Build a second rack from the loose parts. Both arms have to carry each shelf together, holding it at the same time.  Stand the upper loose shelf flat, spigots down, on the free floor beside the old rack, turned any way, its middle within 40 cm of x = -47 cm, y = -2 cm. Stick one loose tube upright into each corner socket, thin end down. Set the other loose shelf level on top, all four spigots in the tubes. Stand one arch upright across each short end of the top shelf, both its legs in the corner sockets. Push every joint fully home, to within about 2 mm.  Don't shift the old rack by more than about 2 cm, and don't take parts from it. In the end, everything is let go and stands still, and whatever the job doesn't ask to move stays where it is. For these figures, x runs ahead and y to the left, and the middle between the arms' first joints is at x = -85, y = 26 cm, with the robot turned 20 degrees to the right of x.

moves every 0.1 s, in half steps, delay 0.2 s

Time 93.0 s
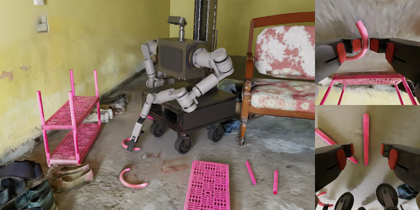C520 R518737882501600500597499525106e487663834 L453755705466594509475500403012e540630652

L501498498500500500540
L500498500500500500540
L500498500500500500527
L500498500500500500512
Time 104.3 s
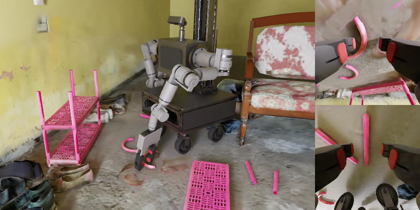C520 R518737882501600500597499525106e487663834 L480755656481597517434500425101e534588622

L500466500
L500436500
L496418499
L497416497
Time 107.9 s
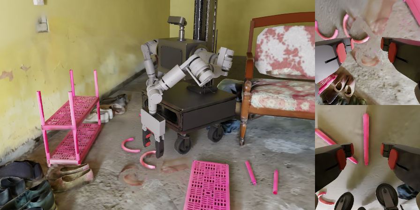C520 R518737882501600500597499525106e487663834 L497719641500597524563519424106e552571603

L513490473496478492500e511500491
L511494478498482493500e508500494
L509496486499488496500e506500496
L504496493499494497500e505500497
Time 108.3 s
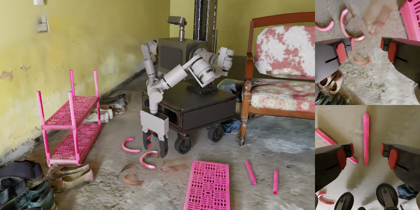C520 R518737882501600500597499525106e487663834 L500717635503597522576512437106e555571601

L501498496e503500499
hold
hold
hold
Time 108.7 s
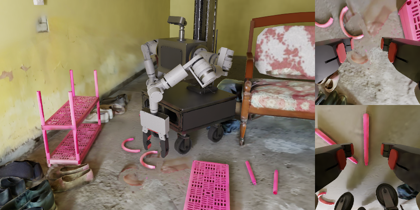C520 R518737882501600500597499525106e487663834 L501716633503598522579511440106e555571601

hold
L502500501e503502499
L510504508501496498500e503504497
L525510514502494494500e503508497
L539512521503494490500e504514495
L550514527504492489500e507518492
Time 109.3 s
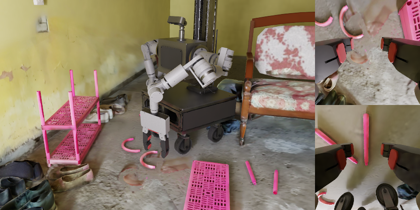C520 R518737882501600500597499525106e487663834 L502717633504598522581510442106e556572600

L561518532502488486500e509522490
L569518535501488484500e512524489
L574518537501488484500e512528489
L581518537501484484500e517528487
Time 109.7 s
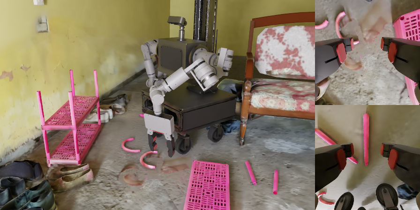C520 R518737882501600500597499525106e487663834 L513720639511596524585504448106e558575598

L583518536500484481500e519532487
L584516532497484482500e519536487
L585516530495482482500e523534487
L582514525493480483500e523536488
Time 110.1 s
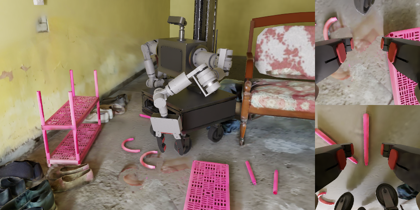C520 R518737882501600500597499525106e487663834 L529723647520594526590492458106e561582596

L579512524490480484500e525536487
L574512518490480486500e527536488
L568512512489478488500e531536489
L561512507487478489500e533536490
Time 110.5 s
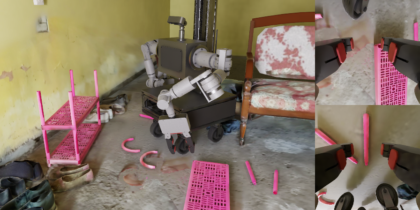C520 R518737882501600500597499525106e487663834 L546726652528593524594479473106e566589593

L553512505485478493500e532536492
L544512500485476495500e534532492
L537512495484474497500e536532493
L530512493485474499500e536530493
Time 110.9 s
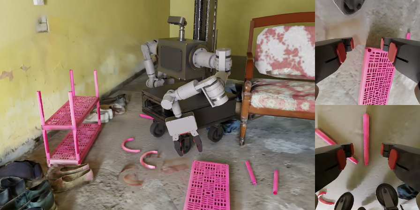C520 R518737882501600500597499525106e487663834 L558728654530593520595471491106e573596591

L524510491485474501500e535528495
L516510489484474503500e533526496
L513508487486474504500e532524498
L507508485486474504500e530522497
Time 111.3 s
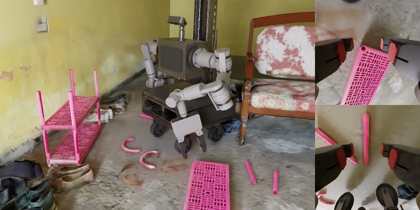C520 R518737882501600500597499525106e487663834 L564730652527595515595471513106e580602590

L501506485485474506500e527520500
L498504487487476506500e527518500
L499504485490478505500e527514500
L496504486492480506500e523510499
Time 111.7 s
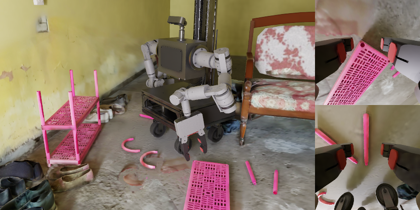C520 R518737882501600500597499525106e487663834 L565732649521597510591477534106e586606590

L495502488494484506500e521508500
L495500490494488504500e515508501
L496500492495490503500e508506501
L499500496497494503500e506504500
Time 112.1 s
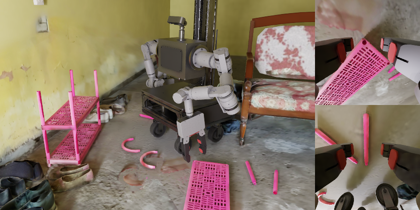C520 R518737882501600500597499525106e487663834 L564732647516598506586483547106e590609590

Le504500499
hold
hold
hold
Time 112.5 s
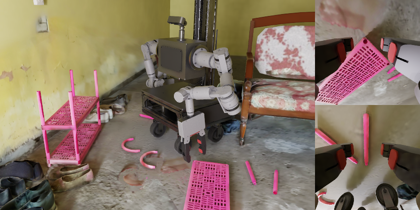C520 R518737882501600500597499525106e487663833 L564732646514599505585485550106e592609590

hold
R491504501501500503500e496500499
R467510504504502508500e483500494
R432516509505504516500e466500489
R398520515509504524500e448496485
R369520520513508530500e430492477
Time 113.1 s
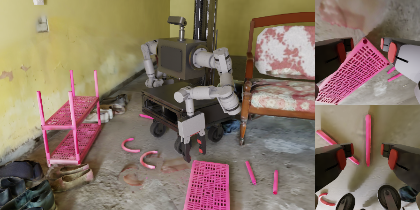C520 R513738883498600501597502524106e484663832 L564732646514599505585485550106e592609590

R345516523515514537500e417486471
R328506526516518541500e407478470
R322494530515524543500e399470469
R321480532515530545500e394458470
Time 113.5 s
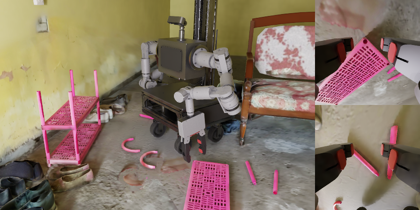C520 R485742887475596512596522518106e469660828 L564732646514599505585485550106e592609590

R330466531514536547500e390446468
R345456529510544545500e392434469
R368450524507550544500e396424470
R391448517501554542500e401414474
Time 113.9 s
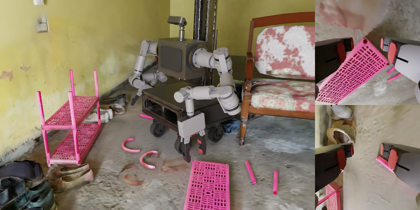C520 R449737893451582531586551501106e448651821 L564732646514599505585485550106e592609590

R417454504496556539500e409406481
R439462493491558535500e418400486
R459474476486558531500e430398490
R475484460481556525500e441400495
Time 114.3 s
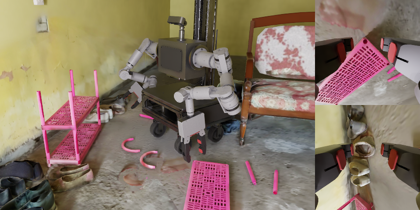C520 R428727896446566552562573471106e428633816 L564732646514599505585485550106e592609590

R487494443478552522500e452402499
R493498432477548520500e463410503
R495502425476542515500e471418505
R494504427477536512500e477426507
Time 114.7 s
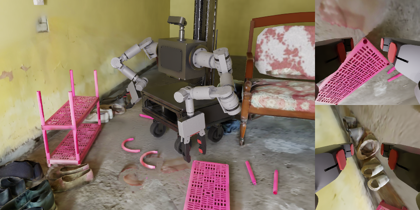C520 R423725887456565562531576442106e416614815 L564732646514599505585485550106e592609590

R498504434480528508500e485440508
R498502449485520506500e489458507
R498500468491512503500e494474504
R500500487496504501500e497488503
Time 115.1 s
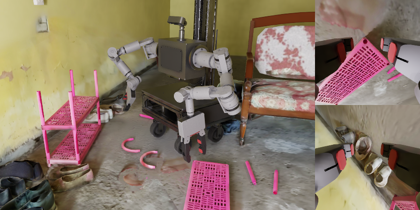C520 R423725872466571561510568427106e412600816 L564732646514599505585485550106e592609590

hold
hold
hold
hold
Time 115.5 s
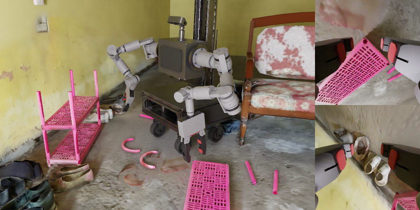C520 R422725870467573560506565425106e411597816 L564732646514599505585485550106e592609590

R501504492497504503500e501500496
R504516470493516508500e502500486
R507534439485532514500e505498472
R512550399474546521500e507494458
R516560360467558525500e511492447
R525568321462568527500e516490438
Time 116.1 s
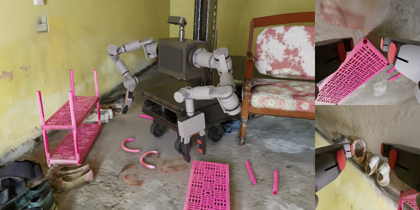C520 R424730861472575560488559420106e412597813 L564732646514599505585485550106e592609590

R529568282456578526500e520490433
R534560246451582522500e524484434
R532546220448584519500e526484435
R534526208448582512500e529484436
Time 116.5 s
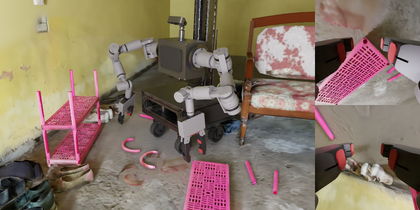C520 R428744822484587547437528427106e416595800 L564732646514599505585485550106e592609590

R528504213451578507500e529484442
R523486230455570502500e529486449
R520474271461558498500e526486458
R512472327472544497500e520490471
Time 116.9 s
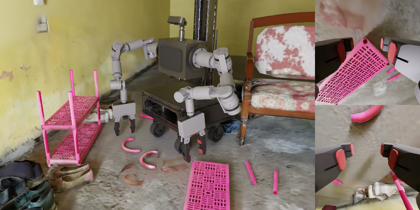C520 R434749762496598518404502471106e421592788 L564732646514599505585485550106e592609590

R506480397484526499500e513496481
R504492461494508500500e504498493
R502498492
hold
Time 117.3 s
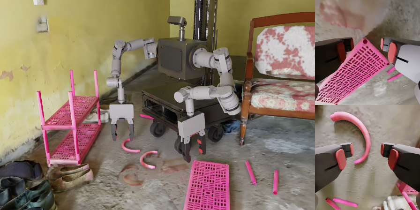C520 R436744731499600500400499498106e425590782 L564732646514599505585485550106e592609590

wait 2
R498522499e502518501
R494562498e509554497
R496572501e514560496
R499540504e507530498
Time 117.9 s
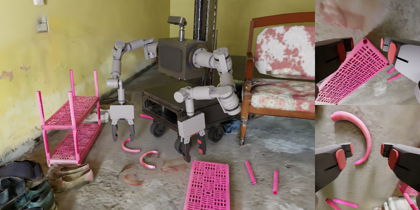C520 R436747731500600501400500498106e425592782 L564732646514599505585485550106e592609590

R499510502
hold
hold
hold
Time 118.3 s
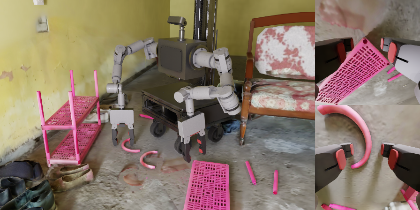C520 R436755732500600501400500498106e427599782 L564732646514599505585485550106e592609590

R500502500
hold
R500504500
R500504500
R500504500
R500504500
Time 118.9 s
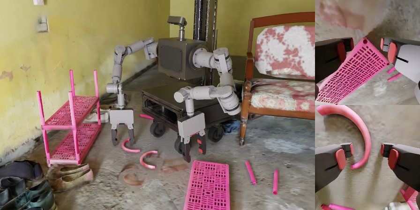C520 R435755731500600501400500498106e427599782 L564732646514599505585485550106e592609590

R500504500
hold
R501504498
R501504498e498512508
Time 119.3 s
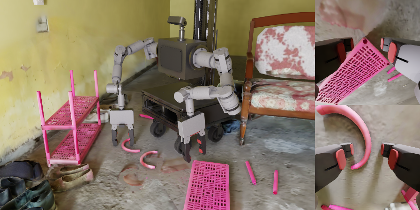C520 R436756731500600501400500498106e427600782 L564732646514599505585485550106e592609590

R502504501e497512510
R499504502
R499504502
R500500500
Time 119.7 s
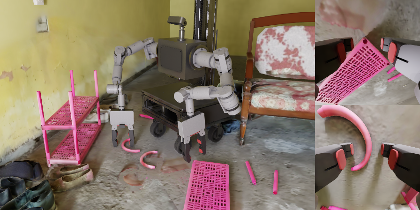C520 R436756730500600500400500497106e427602782 L564732646514599505585485550106e592609590

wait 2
R500498500
R502496501
hold
R499498502500500500479
R497500501500500500479
R498502499500500500486
R500504500500500500474
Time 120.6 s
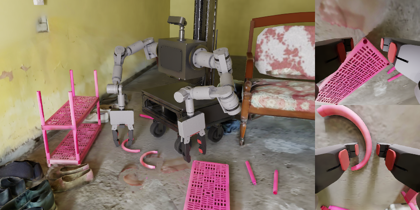C520 R436756730500600500400500497081e427602782 L564732646514599505585485550106e592609590

R502506501500500500485
R500506500500500500478
R499506502500500500475
R500504500500500500484
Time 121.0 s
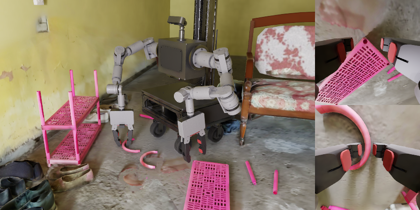C520 R436757731500600501400500498043e427602782 L564732646514599505585485550106e592609590

R500506500500500500494
R500506500500500500490
R502504501500500500496
R502504501e499512508
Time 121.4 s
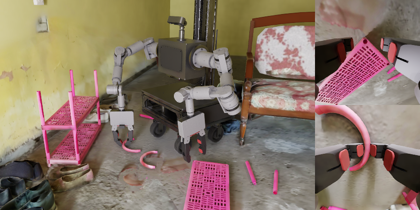C520 R436758731500600501400500498011e427603783 L564732646514599505585485550106e592609590

R500484500e492496510
R497464501
R497426501
R498398499
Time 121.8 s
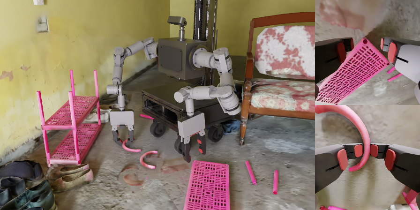C520 R436756731500600501400500497005e427602783 L564732646514599505585485550106e592609590

R497432497
R496480499
hold
hold
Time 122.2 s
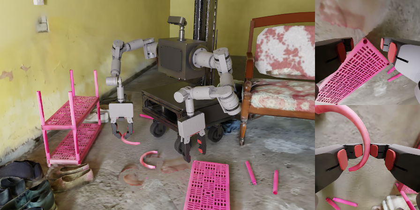C520 R435742730499600500400499497005e423592785 L564732646514599505585485550106e592609590

hold
R498502506501502498497e496502505
R496504518501508498497e491502514
R490506537501516496497e482502528
R487508553502522494497e476502543
R483512570505530491497e471504556
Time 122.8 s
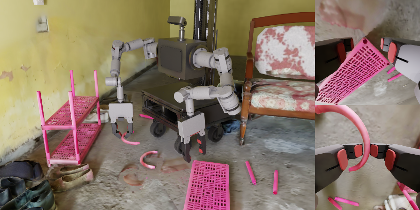C520 R435742733501600501400501502005e422592788 L564732646514599505585485550106e592609590

R485514585506538489497e469504568
R489512597506544489497e466502584
R494510608506550487497e468500597
R500506616506554487497e471500608
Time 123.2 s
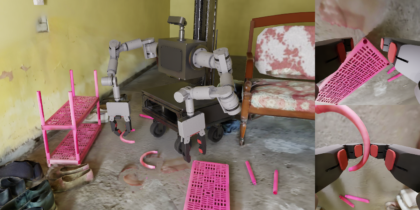C520 R432745748507600503403506525005e416593800 L564732646514599505585485550106e592609590

R509502621507560485497e478496619
R517498623507564484497e488494627
R526492620507568484497e498492634
R538486615509570484497e512488638
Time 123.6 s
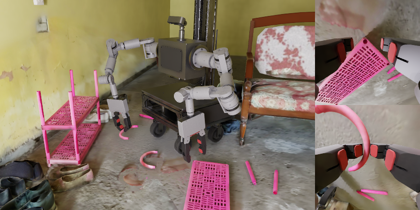C520 R433746773519598502423513562005e411592823 L564732646514599505585485550106e592609590

R546480610509572484497e524484638
R551474601507574484497e539480639
R556466588507576484497e552476637
R557462577508576482497e565474629
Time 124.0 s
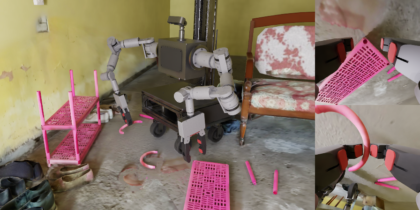C520 R442742796530595496465515593005e414590851 L564732646514599505585485550106e592609590

R557458563507574484497e577470620
R555454550507574484497e586466610
R553452536506572483497e594464598
R546450526505570485497e600462585
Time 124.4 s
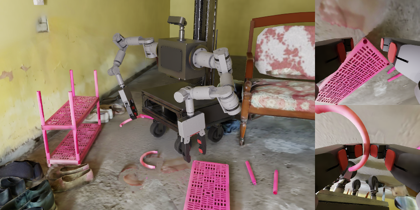C520 R454734811536592483520510597005e428584877 L564732646514599505585485550106e592609590

R541450516504568487497e602462573
R533452509504564487497e601462558
R526454504502560486497e598466547
R516456495501554490497e595468537
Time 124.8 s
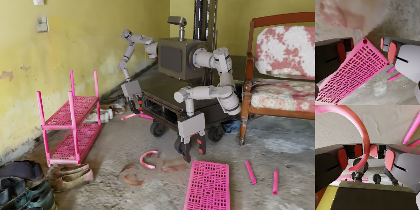C520 R464724816534589469566502575005e448576894 L564732646514599505585485550106e592609590

R513458492501548492497e588470527
R511464493501542492497e578474519
R506470494501536492497e566478511
R502476492500528494497e551482506
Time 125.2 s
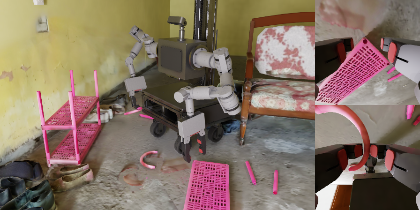C520 R468715815526587458589495546005e466570901 L564732646514599505585485550106e592609590

R500484494499520497497e539486504
R501490498499512497497e525492502
R500496500e510496501
hold
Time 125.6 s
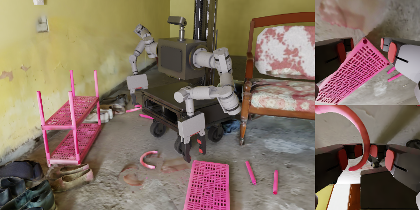C520 R468710813521586453595492529005e476567902 L564732646514599505585485550106e592609590

hold
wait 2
R492506512503508499497e506498500
R471526545510532495497e520498502
R448552595519560487497e535498503
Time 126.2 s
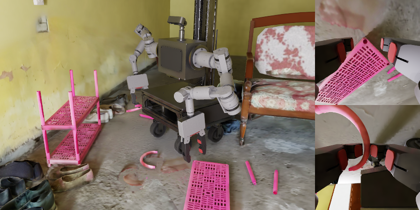C520 R469710813521585453596491527005e478566902 L564732646514599505585485550106e592609590

R439572648527584481497e547502505
R452584699530602478497e559502505
R481588738532614479497e568504503
R522584762534616480497e570508500
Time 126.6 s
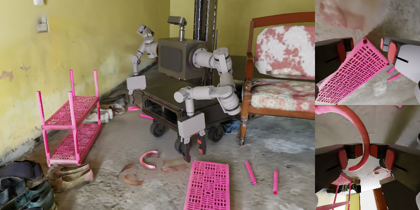C520 R459722837509591459595480477005e485567903 L564732646514599505585485550106e592609590

R563572765536612480497e566512498
R596556748533602483497e560514496
R610540711529584488497e552514496
R602524659524564491497e539512496
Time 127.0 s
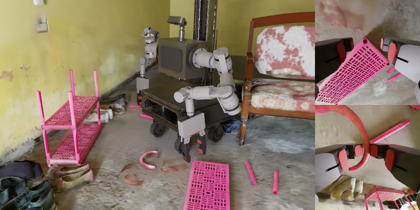C520 R466738891498598483543485411004e498568903 L564732646514599505585485550106e592609590

R564512594515538494497e522508497
R524504531505514497497e509504499
R503500503
hold
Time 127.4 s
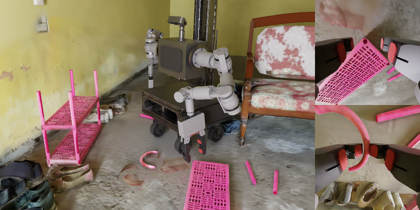C520 R483743920500600498504498400004e505570902 L564732646514599505585485550106e592609590

hold
hold
R500514500e506516502
R502546501e509546505
R500568500e504568508
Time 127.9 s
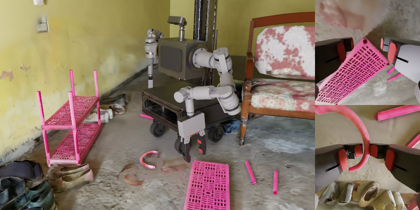C520 R482743919499600498504498400004e506571903 L564732646514599505585485550106e592609590

R496558499e500556506
R493526496e499526502
R496506499
hold
